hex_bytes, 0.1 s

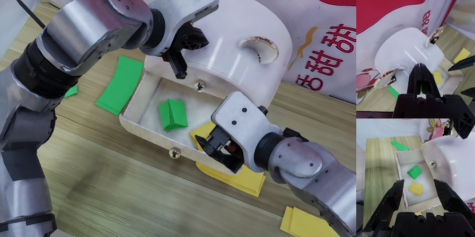R 54 490 173, -57 60 57, 64 -12 76, 61. L 40 436 286, 66 70 29, 39 1 -92, 0. Camera 711, 0 94 35, 100 0 0

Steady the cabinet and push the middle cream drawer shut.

7F47A980E7A08826A18C37DD7F681A7FF7FA7F7FF0
